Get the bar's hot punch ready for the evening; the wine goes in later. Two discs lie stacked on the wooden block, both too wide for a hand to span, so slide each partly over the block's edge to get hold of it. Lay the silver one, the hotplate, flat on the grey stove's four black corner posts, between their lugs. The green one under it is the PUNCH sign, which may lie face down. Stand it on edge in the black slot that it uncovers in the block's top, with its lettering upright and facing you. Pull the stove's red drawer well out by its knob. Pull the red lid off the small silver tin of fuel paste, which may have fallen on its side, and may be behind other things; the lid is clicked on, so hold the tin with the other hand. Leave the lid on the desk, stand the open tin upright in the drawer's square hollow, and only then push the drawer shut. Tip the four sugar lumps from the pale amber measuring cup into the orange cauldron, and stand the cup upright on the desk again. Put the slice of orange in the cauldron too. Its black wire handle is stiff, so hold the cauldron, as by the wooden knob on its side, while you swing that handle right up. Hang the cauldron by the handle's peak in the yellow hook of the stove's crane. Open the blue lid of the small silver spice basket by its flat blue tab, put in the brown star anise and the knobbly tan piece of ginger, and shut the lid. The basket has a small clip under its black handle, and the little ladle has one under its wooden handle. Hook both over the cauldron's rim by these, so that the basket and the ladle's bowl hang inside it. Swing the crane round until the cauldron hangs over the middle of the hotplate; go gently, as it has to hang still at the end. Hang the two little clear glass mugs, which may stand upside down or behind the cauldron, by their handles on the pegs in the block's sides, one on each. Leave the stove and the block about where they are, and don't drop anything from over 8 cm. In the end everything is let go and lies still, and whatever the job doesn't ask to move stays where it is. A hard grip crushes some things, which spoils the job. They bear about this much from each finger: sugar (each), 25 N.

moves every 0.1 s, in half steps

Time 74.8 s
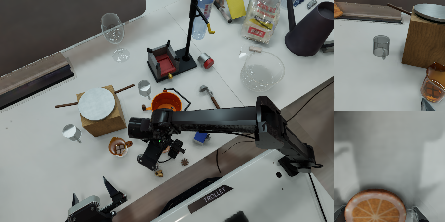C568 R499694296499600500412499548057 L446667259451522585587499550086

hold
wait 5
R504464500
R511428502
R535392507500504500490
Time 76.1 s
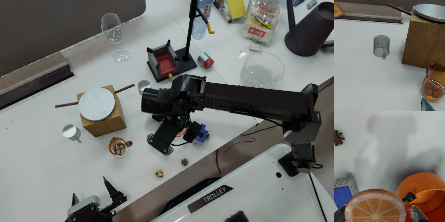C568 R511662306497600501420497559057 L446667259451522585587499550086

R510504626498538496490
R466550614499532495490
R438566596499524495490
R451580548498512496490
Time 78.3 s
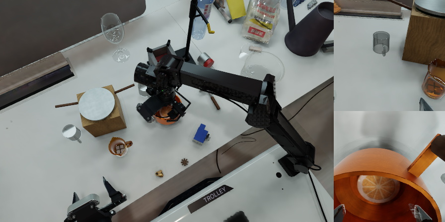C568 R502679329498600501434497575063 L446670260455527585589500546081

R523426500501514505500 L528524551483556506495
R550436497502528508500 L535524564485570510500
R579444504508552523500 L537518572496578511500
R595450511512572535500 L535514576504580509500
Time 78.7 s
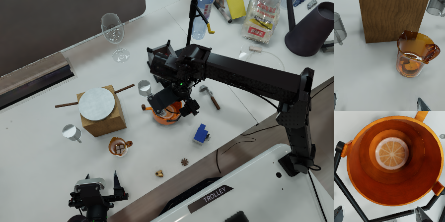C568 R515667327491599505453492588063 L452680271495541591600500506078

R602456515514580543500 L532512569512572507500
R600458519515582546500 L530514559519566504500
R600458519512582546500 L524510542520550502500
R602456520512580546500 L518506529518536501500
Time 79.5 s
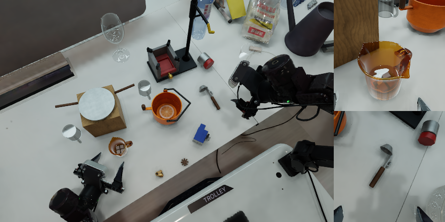C568 R561651329460579546557482580063 L456684282532531589594502465078

R599460516509564549500 L505498499
R587466513507554543500 L505498499
R558474511506538534500 L505498499
R540480507504526525500 L503500499
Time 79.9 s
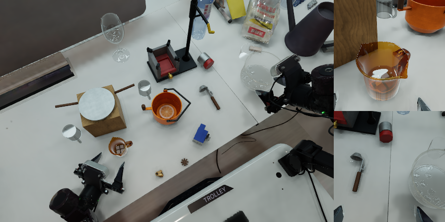C568 R578645330460566564583497555063 L457684282533531589593502464078

R518490506501514514500
R503496506501506505500
R497500505
R496498507
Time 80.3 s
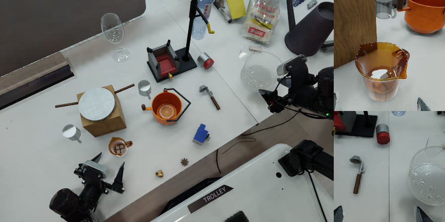C568 R579645330460564565585500553063 L457684282533530589593503464078

R498496508
R498496508
R499496506
R500496504
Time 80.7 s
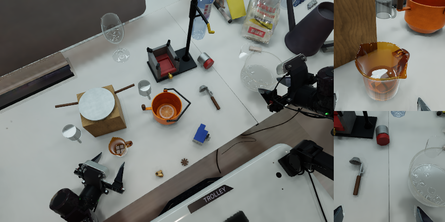C568 R579645330460564566585500552063 L457684282533530589593502464078

hold
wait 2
L515508527498496499500
L526516554498494499500
L519514559500490500500
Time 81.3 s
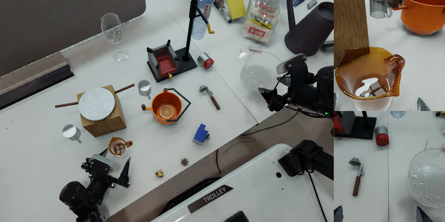C568 R579644331460564566585500552063 L462686288534531589593501464078

L507508552502490501500
L498502531502492501500
L493500512
L493500505501496503464
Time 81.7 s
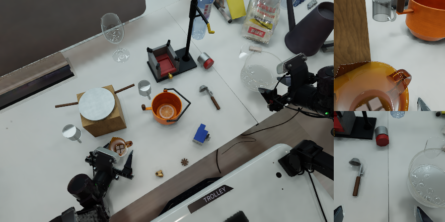C568 R579644331460564566585500552063 L463687293532531590594501466071

L494500503499496502464
L494498503499496502478
L494500503499498502488
L496500502500498500488
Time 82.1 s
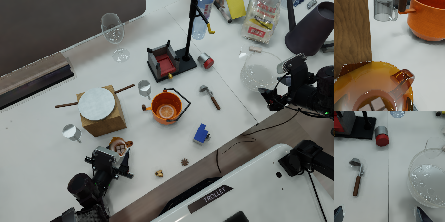C568 R579644331460564566585500552063 L462687293531531590594501467055

L497500501500498500488
hold
hold
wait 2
L470488499
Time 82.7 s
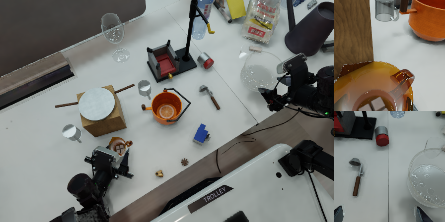C568 R579644331460564566585500552063 L461687293530531590595501468055

L441476498
L479458509503506506490
L538448518505514512490
L591444534507520520490
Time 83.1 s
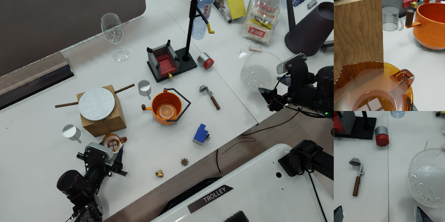C568 R579644331460564566585500552063 L460679296531531590593507465055

L607446546509518528490
L613446556512518535490
L608444565514520540490
L599444576516522548490
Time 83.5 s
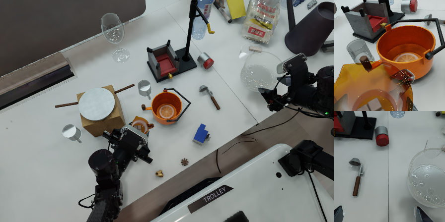C568 R579644331460564566585500552063 L483668307538532587583531453055

L595446583517526554490
L573456598520532565490
L555464608523538576490
L504490585525536577490
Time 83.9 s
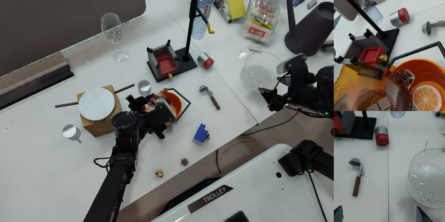C568 R579644331460564566585500552063 L496660327542536583551566445055

L468514555525536572490
L472522525523534569490
L499512509525536565490
L520500502527538562490
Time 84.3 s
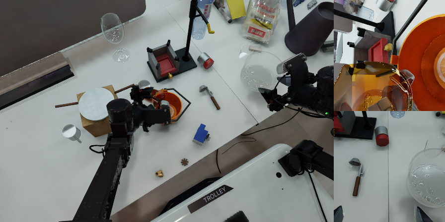C568 R579644331460564566585500552063 L491664332541544580506586450055

L520500502528536560490
L518502501527532557490
L515502502526532554490
L513502501524528546490
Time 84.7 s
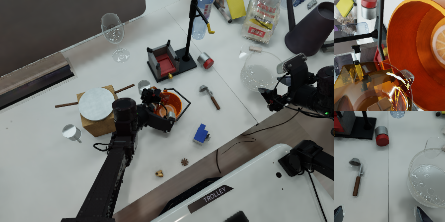C568 R579644331460564566585500552063 L494666332542546578466588466055

L513504501524524539490
L514504499522522534490
L513504498520522533490
L513500498520520533490
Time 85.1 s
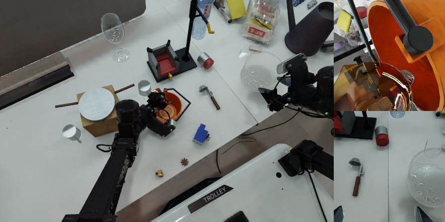C568 R579644331460564566585500552063 L496668331542546578444581482055

L513500498522520534490
L514500496522522534490
L511496497522522534490
L511494497522520534490
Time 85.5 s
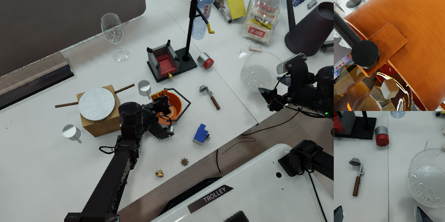C568 R579644331460564566585500552063 L497670330542547578427568499055

L511494497520520533490
L512490495520522533490
L509488496522522534490
L508488493521520531490
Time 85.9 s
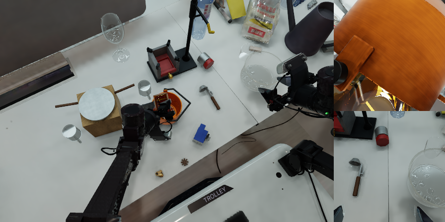C568 R579644331460564566585500552063 L498670329542547577415551515055

L507486495521518528490
L507484500513512517490
L505484503509506508490
L503486502506502501490
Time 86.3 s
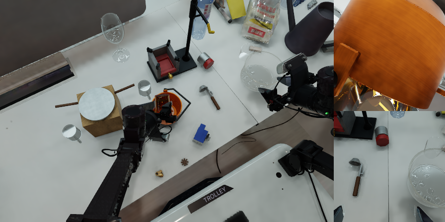C568 R579644331460564566585500552063 L499670328543547577412541523055

L503486502
L503486502
L503486502
L503488502
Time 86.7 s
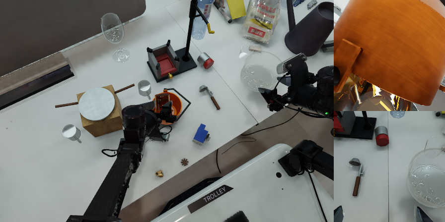C568 R579644331460564566585500552063 L499669328543546578412541524055

L502492501
L502496501
L502496501
hold
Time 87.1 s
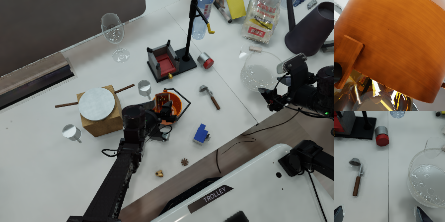C568 R579644331460564566585500552063 L499669328543545578412541524055

hold
L497496505488490481490
L492494509478478462490
L487494511464466438490
L481498512454456423490
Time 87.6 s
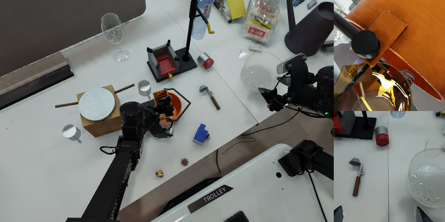C568 R579644331460564566585500552063 L498666330543544579424565505055

L477494512448450414490
L476492509447450412490
L475494504449450408490
L477494500452452408490
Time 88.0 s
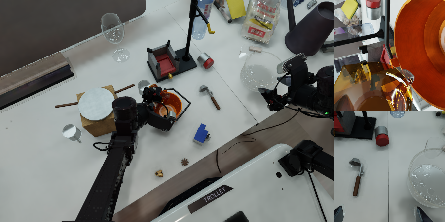C568 R579644331460564566585500552063 L494663332542544580473590465055

L481492496455454407490
L487486495457454406490
L488484456460458405490
L487484419459460407490
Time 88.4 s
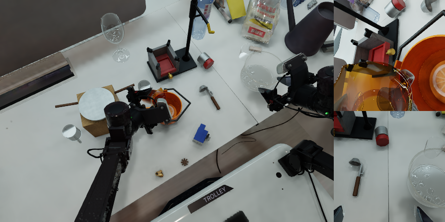C568 R579644331460564566585500552063 L491660327543540581536575444055

L461508396462466414490
L437530390467468421490
L414556393468472431490
L414558402473476436490
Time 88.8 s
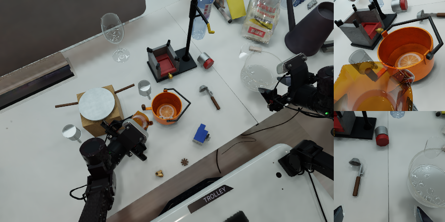C568 R579644331460564566585500552063 L478667305544535583576535445055

L409562413477480443490
L408568419481484450490
L429574443487490462490
L451576460490494473490
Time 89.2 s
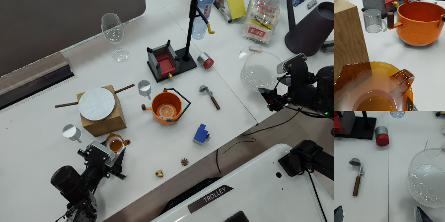C568 R579644331460564566585500552063 L461678293542532585588508453055

L481560480496500486490
L496546491499502495490
L507526495
L507512495
